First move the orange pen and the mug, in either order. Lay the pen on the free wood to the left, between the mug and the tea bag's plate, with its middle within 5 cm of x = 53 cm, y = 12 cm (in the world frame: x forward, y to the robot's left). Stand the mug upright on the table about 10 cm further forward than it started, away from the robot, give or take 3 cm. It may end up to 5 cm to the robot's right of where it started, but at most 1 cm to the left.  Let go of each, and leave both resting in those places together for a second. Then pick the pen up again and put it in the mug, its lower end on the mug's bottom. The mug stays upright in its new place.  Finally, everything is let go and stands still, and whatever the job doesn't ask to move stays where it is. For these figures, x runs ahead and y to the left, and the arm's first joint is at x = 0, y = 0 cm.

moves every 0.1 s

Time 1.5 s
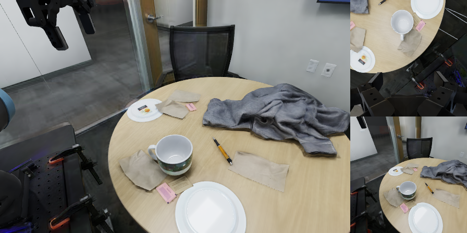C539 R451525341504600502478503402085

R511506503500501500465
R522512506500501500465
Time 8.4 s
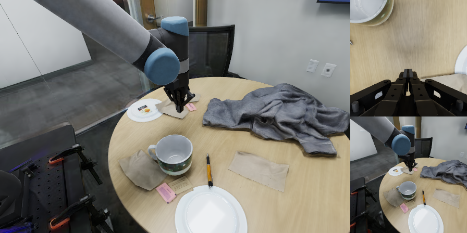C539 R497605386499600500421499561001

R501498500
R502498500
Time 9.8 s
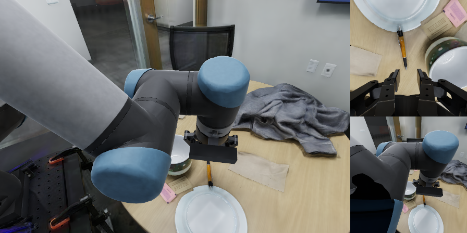C539 R517606333500594534401495514030

R511539482504493499500
R506532494502497499500
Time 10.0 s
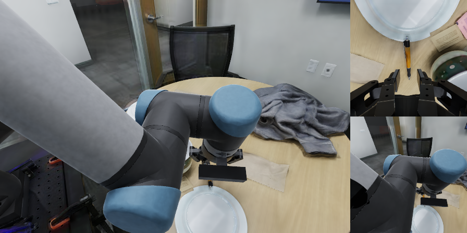C539 R519613330499593536401495510030

R502517502
R501508501
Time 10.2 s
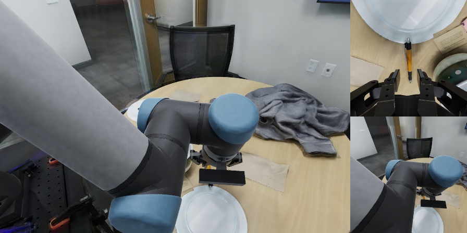C539 R519615330499593536401495510030

hold
hold
R500511503
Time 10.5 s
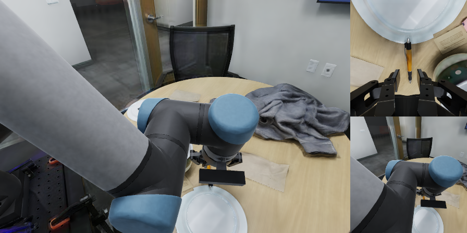C539 R519616330499593536401495510030

R501521505500498501500
R501528508
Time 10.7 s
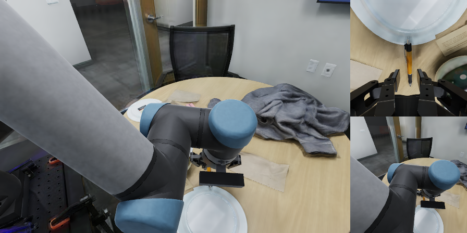C539 R519620331498593537401495509030

R501527509
R500521508
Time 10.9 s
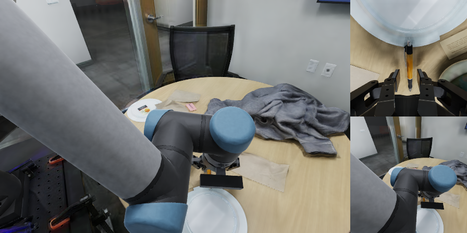C539 R519625333498593536400494508030

R500516506
R500507503
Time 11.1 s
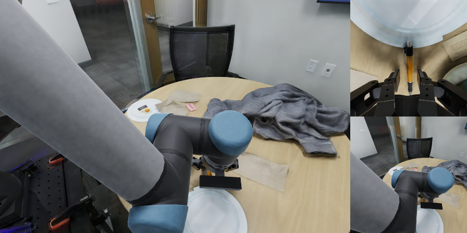C539 R519627334498593536400494508030

R500503502
hold
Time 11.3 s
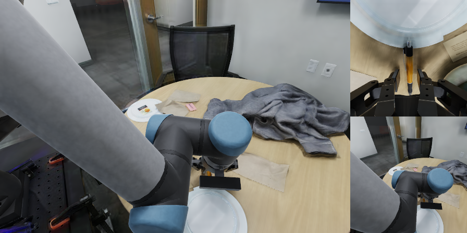C539 R519628334498593536400494508030

hold
R501501500
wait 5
R500501500500500500470
